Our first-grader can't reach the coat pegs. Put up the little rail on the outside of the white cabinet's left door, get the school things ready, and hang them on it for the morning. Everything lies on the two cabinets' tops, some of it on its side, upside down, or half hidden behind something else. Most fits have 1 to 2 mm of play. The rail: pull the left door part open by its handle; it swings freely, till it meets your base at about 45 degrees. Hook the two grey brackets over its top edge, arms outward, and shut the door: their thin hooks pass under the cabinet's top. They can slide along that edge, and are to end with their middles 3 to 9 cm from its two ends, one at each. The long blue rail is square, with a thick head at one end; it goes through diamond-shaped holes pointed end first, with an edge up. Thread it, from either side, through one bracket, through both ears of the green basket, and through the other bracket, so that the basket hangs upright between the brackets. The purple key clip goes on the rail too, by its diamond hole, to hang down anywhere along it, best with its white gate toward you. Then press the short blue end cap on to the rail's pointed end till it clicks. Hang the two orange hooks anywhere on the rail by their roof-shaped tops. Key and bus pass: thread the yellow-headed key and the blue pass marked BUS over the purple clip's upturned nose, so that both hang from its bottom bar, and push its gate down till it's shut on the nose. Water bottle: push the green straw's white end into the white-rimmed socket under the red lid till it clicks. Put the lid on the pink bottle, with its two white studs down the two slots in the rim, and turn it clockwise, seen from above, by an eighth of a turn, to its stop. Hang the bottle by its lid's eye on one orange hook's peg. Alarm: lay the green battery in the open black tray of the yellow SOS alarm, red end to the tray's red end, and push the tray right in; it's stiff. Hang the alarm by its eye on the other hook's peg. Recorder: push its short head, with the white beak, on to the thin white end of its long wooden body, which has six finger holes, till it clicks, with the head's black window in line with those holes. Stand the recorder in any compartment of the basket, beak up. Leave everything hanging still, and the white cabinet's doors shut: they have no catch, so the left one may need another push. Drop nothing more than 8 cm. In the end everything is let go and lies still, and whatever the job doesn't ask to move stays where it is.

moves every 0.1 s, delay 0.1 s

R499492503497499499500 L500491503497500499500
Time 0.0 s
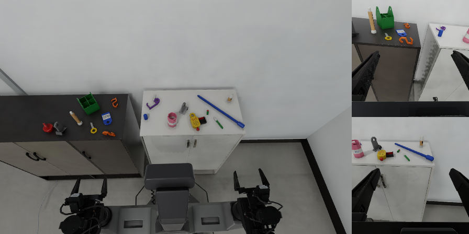C559 R577700311491498600600501509107 L414702304496504600599491504106

R498482506494498499500 L500482506494501498500
R497477511492498499500 L500475511492501498500
R496477514490498498500 L501473514491501498500
R497479520488498498500 L501475520490500498500
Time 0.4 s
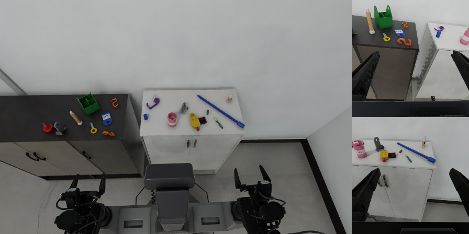C559 R575693314487506599599500513107 L414694307498513599599488504106

R498478524488498498500 L501475523490501498500
R496480528488497498500 L502477527491501499500
R495481531488496498500 L506477529492503499500
R496485535488497499500 L504482532491500499500
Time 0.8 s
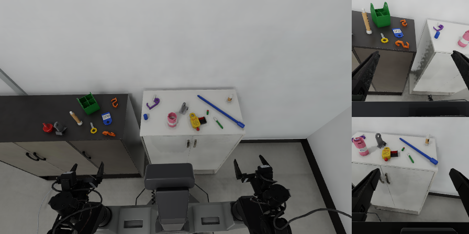C559 R573684323483520597599499517107 L414684316500525597599486504106

R496488537487498499500 L504485533491500499500
R495493538487497498500 L507491534490501499500
R493494538489496498500 L507492535491500499500
R493500538489496499500 L509496534492501500500
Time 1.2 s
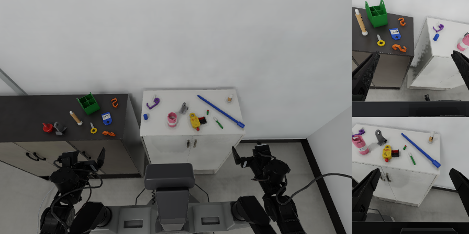C559 R571679337480534592598499521107 L416679331500536593598483506106

R492504537490496499500 L511499533492502500500
R488512534490493498491 L518510521491505500492
R483518531491490497491 L525519511491507500492
R481521530491489497489 L530525504490508500490
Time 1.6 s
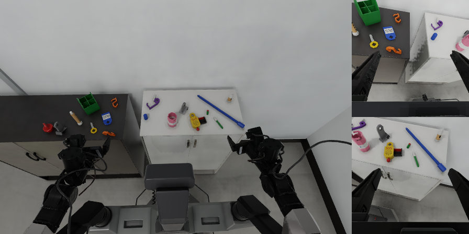C559 R565683348473546585595498532097 L423682338506546589598482502098

R481520529492489497493 L531526504490508500494
R481520529493490498488 L531526504490508501489
R481521529494490498491 L530525504490508502492
R481521529494490498489 L530524504490507503489
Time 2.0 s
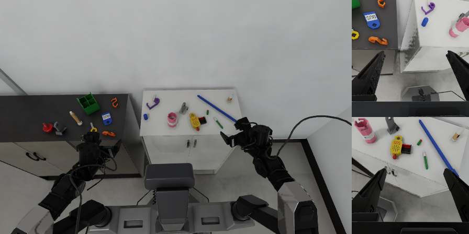C559 R558688356464552577590498544085 L433690340514555582598482495087

R481521529495490498492 L530524504490506504492
R481521529496490499490 L531523504491505505489
R481521529496490499493 L530524504492505505492
R481522529496491499489 L530524503493505505490
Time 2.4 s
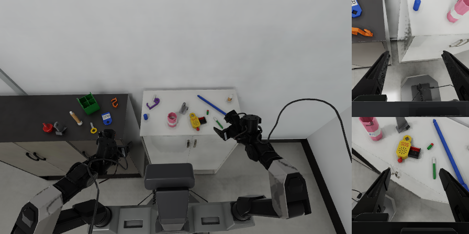C559 R551695366455557569583498556073 L444699342517566574598485491074

R481522529497491499492 L530524504493504505493
R481522528498491499489 L531523504494503505490
R481522528498491499492 L530523504494502506492
R480521528499491499495 L530523504495502506489
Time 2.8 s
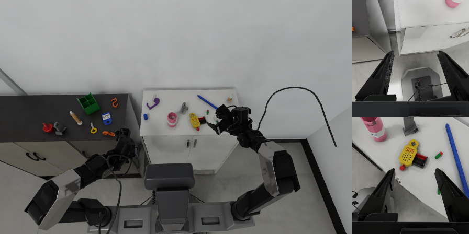C559 R543702375447559562575498566059 L455707344515573567599490489061

R480522528500491500500 L530523504496502506492
R481522528500491500500 L530524504496502506490
R482523528501491500500 L530523504497502506493
R481522528502492500500 L530523504498501506490
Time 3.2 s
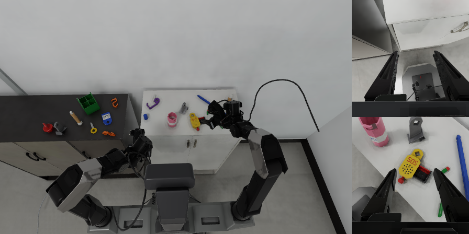C559 R535709386439557555565496576058 L468717346510577563599497488047

R481523527502492500500 L530524503498500505493
R480522527502491501500 L530524503499500505491
R481523527503492501500 L529524503499500505494
R481523528504492500500 L530524503500500504500
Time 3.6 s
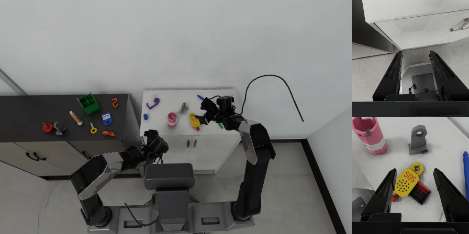C559 R527715396432554550556493583058 L479725348505578562599502489037

R481524527504492500500 L530523504501500504500
R479523525503495501500 L530524504501500503500
R479524522501497501500 L530523504502499502500
R485517513 L529524504502498502500
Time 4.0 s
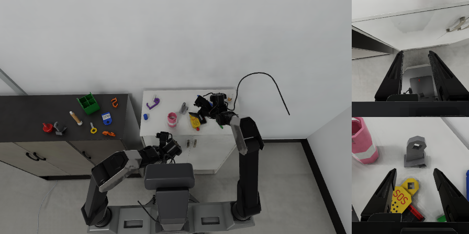C559 R520721403429551548550490586058 L488732350502577563599505491037

R494510506 L530524503502499502500
R499503502 L530524503503499501500
R500499502 L530523503504498501500
R500498502 L530523504504498500500
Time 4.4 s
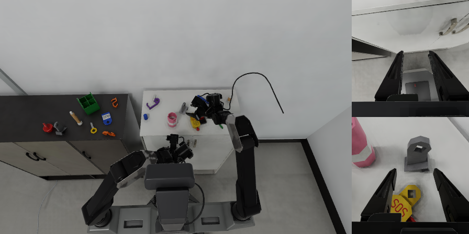C559 R519724404429552547550491586058 L499741353499574567600506495037

R500498502 L530524504504498499500
L529524504504498499500
L529524503504498498500
L519515501503499499500
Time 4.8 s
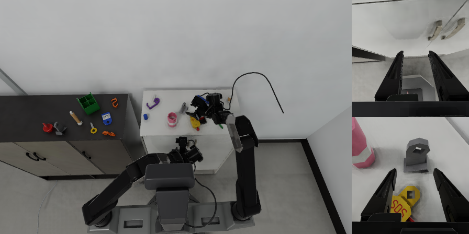C559 R519724404428552547550490586058 L511749355498571571600504499037

L516514501503499499500
L516513503503498498500
L518514503503498498500
L511512501
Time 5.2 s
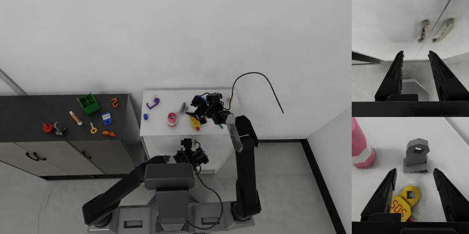C559 R519723404428551547550490586058 L517754356498568574600501501037

L506509503
L504508506501500500500
L504508507
L502509506501500500500
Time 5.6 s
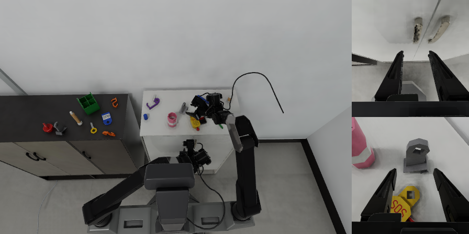C559 R519723404428551547550490586058 L519756357499567574600500501037

L501508506
L501507507501499500500
L502507507
L501506505
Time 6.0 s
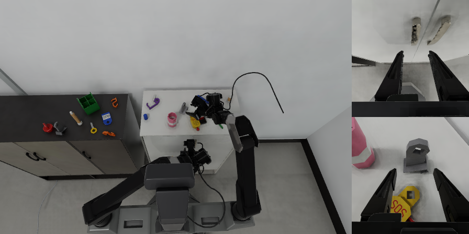C559 R519723404428551547550490586058 L520759359499567575600499502037

L500504503
L499502502
L499501502
L499502501
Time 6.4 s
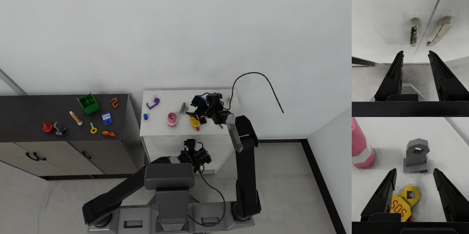C559 R519723404428551547550490586058 L520759360499566575600499502037

L499502501
L499502501
hold
hold
hold
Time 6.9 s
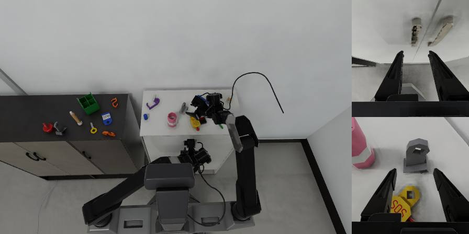C559 R519723404428551547550490586058 L520760360498566575600500502037

hold
R492506506501501499500 L501506508
R484512513 L502512516
R481516511 L500514518
R484518508 L499513515
R488515507 L501510511
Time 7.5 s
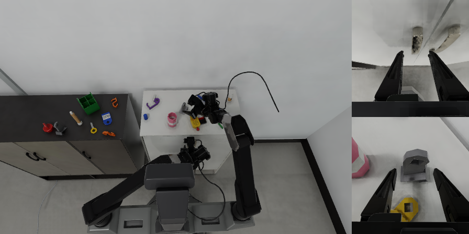C559 R513727409429551549551489585058 L520764366498566575600501502037

R488512507 L502509510
R492509504500500499460 L501506506500500499463
R496507501500500499460 L500503502500500499463
R498504499499500500460 L500501500500500499477
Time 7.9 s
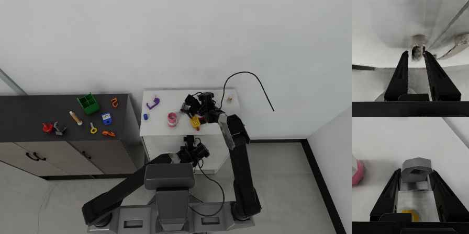C559 R511729411429551549551488585034 L520766369498565576600500503013

R499503499499500500467 L501500499499500499488
R499503499499500500467 L501500499499500499488
R499503498499500500467 L501500499499500500488
R500491497 L501499491500504500490
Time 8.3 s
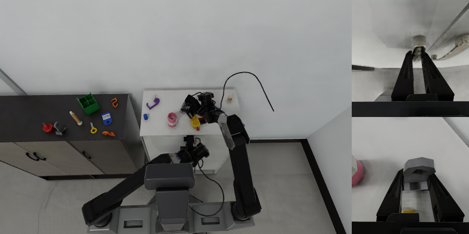C559 R510729411429551549551488585034 L520766369498565576600499503013

R500478497 L501499483500508500490
R501469496 L496500475499511501490
R501461498 L495500471499512501490
R500471500503500501490 L492500468499514501490
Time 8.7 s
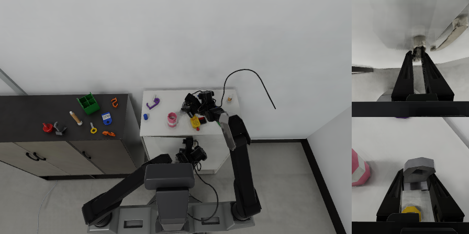C559 R511722409430553548551490585034 L519766362508566575600499491013

R500483501503500501490 L490500466500514501490
R500494500 L488500466500514501490
R500498499 L487500466500514501490
R500498499 L485500467500515501490
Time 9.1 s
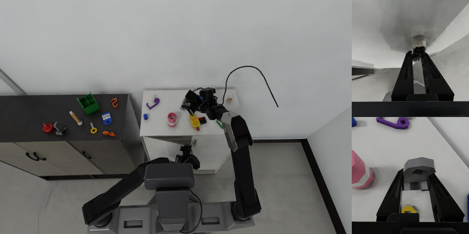C559 R511719410429551549551489585034 L517766350523566572596499471013

R500498500 L483500468500514501490
R500497500 L482500470500514501490
R500498500 L482500474500513501490
R500498500 L486500482500509501490
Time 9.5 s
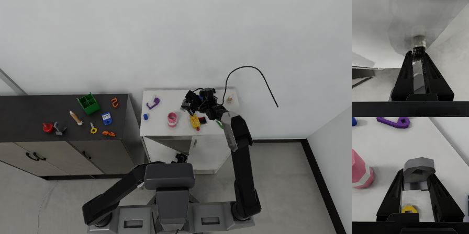C559 R511718409429551549551489585034 L511766338537566565587499451013

L488500486500506500490
L488500487500506500490
L488500488500506501490
L490500491500504501490
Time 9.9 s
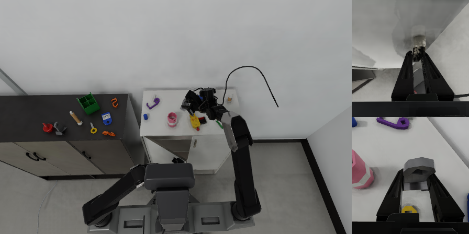C559 R511718409429551549551489585034 L508766333543566562583499444013

L493500495
L494500496500502500490
L493500495500503500490
L492500495500503501490
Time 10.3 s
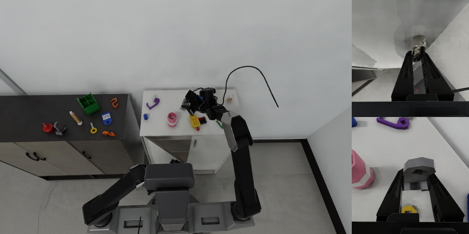C559 R511718409429551549551489585034 L506766331546566560580499440013

L493500495
L493500495500502501490
L495500497
L497500499
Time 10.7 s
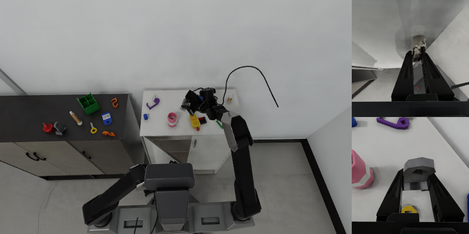C559 R511718409429551549551489585034 L505766329548566558578499437013

hold
hold
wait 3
L499500500500500500524
L499500500500500500524
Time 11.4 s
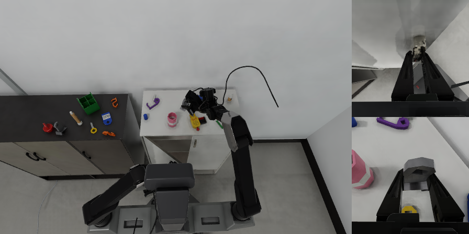C559 R511718409429551549551489585034 L504766329547566558578499437025

L499500500500500500519
hold
hold
hold
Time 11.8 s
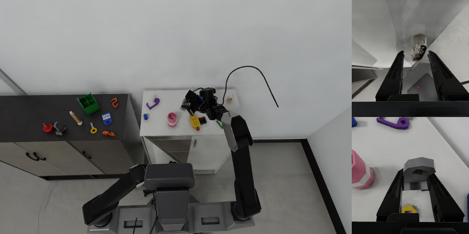C559 R511718409429551549551489585034 L504766329547566558578499437036

hold
R499493498507499496490 L494491492
R498486495515498493490 L487482484
R495480492519498492490 L480477485498498499500
R494478491519499492490 L476479489496495499500
R492478491518500492490 L470484499493491499500
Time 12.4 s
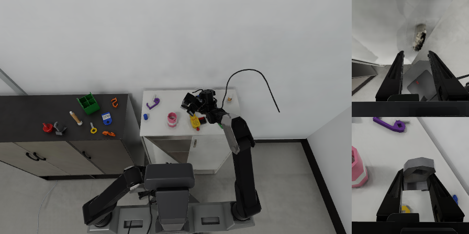C559 R510713408434545560548464580034 L497759324546567558580497440036

R489478491518500493490 L467489505490489499500
R483478489519501493490 L466490511489486498500
R480479488519503494490 L466490512489485498500
R472481486516504496490 L467490512490484497500
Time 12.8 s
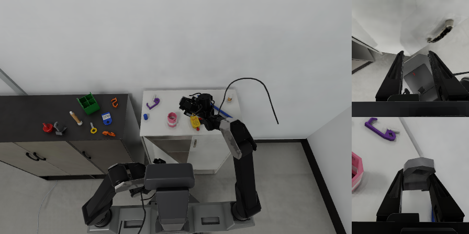C559 R506705405440534573546440565034 L484755327538574556589487457036

R467484485513505498490 L466490511491483496500
R463487485510505502490 L467490510491483496500
R461490486508505504490 L467491510491483496500
R461495487506506506490 L469490511492483495500
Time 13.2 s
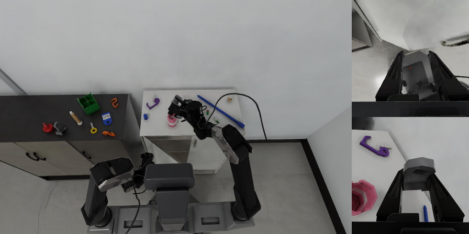C559 R495698401448520583553432550034 L471751331529579554596477481036

R460501486504506506490 L469490512492482495500
R461505484503505505490 L470491511493482494500
R462508481503504504490 L471490511494482494500
R465513478502503501490 L472491511494482494500
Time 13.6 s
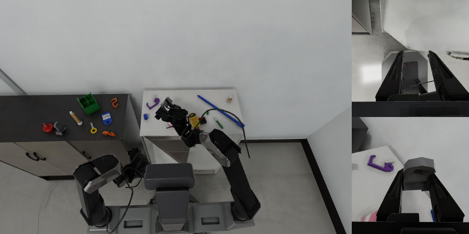C559 R481698394456511589564434540034 L457748334522583551594468511036

R467517476501502499490 L472491510494481494500
R471520475501502497490 L474490511495481494500
R474522474501501496490 L474490511495482494500
R478525473500500494490 L474491512496482494500
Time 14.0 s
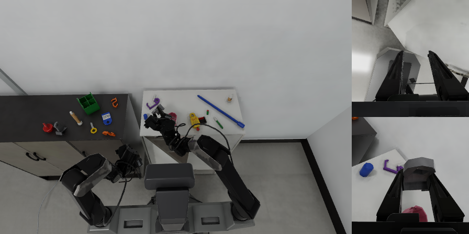C559 R473703386460510591564432536034 L448745337517585550587463534036

R481527472500500492490 L474491512496481494500
R483527472500499490490 L474491510496481494500
R484528472500498490490 L474490511496481494500
R486528472500498489490 L474491511496481494500
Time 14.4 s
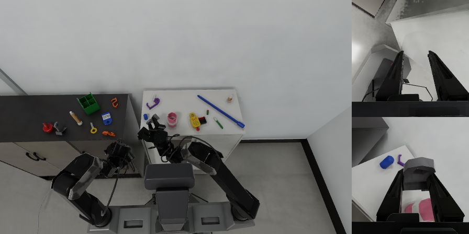C559 R467713374461513591555424535034 L436742340510587548569459560036

R488529472499498488490 L475491511497481493500
R488529472500498488490 L475491510497481493500
R489529472500497488490 L474491510497481494500
R489530472500497489490 L474491511497481494500
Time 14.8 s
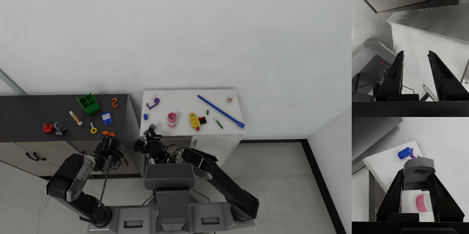C559 R464721365461518591544417535034 L427740343506589546550457576036

R489530472501497488490 L475491511497481494500
R489530472501497488490 L474491511497481493500
R490532473501497489490 L474492511497482493500
R499532487501497491490 L473492511497481494500
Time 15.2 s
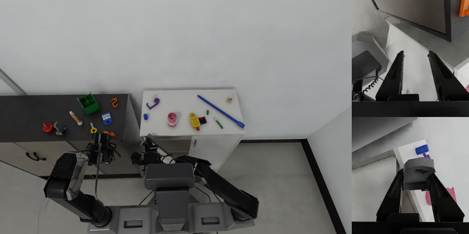C559 R461732354461521590529410534034 L416736346503590543521457588036

R508532501501498493490 L474492510497481494500
R510523506500500496490 L474492510497482493500
R507513505 L473492511497481493500
R502505502 L472492511497481493500
